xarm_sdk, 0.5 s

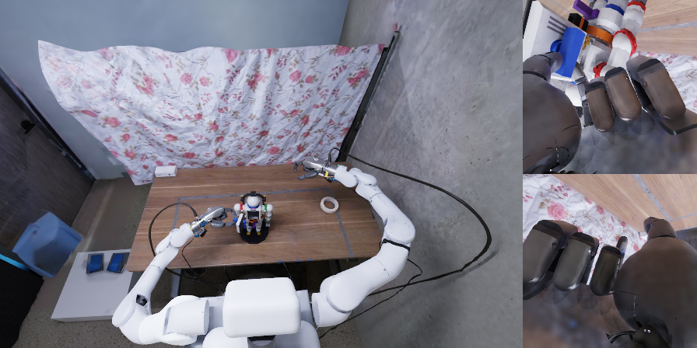R 652 -228 364, 11 52 -85, -96 -17 -23, 30, tips -46 -135 236, -45 -175 240, -20 -140 138, -1 -142 133, 16 -149 128. L 453 104 253, -17 -79 -59, 97 -23 3, 9, tips -79 152 209, -80 176 215, -43 152 124, -25 150 119, -8 162 111. Camera -118 13 1284, 65 -4 -76, -6 -100 1
right.set_servo_cartesian([652.2, -228.4, 363.6, -164.8, 28.8, -72.2])
right.set_gripper_position(271)
right.move_thumb(-45.5, -135.3, 236.2)
right.move_index(-45.0, -174.9, 239.9)
right.move_middle(-19.6, -140.0, 138.0)
right.move_ring(-0.9, -141.8, 133.2)
right.move_little(16.1, -149.3, 128.0)
left.set_servo_cartesian([452.6, 103.7, 253.3, 177.3, 53.6, 74.6])
left.set_gripper_position(83)
left.move_thumb(-78.5, 152.5, 209.3)
left.move_index(-80.1, 176.1, 215.4)
left.move_middle(-42.9, 152.4, 123.9)
left.move_ring(-25.0, 150.1, 118.6)
left.move_little(-8.5, 161.7, 111.4)

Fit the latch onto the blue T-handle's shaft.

right.set_servo_cartesian([652.3, -228.6, 363.6, -164.9, 28.8, -72.3])
right.set_gripper_position(296)
right.move_thumb(-45.4, -135.5, 236.1)
right.move_index(-44.8, -174.4, 239.7)
left.set_servo_cartesian([437.1, 92.7, 250.6, 177.6, 59.7, 92.4])
left.set_gripper_position(0)
left.move_thumb(-79.0, 151.7, 209.7)
left.move_index(-80.0, 175.7, 215.3)
left.move_middle(-42.8, 152.4, 124.1)
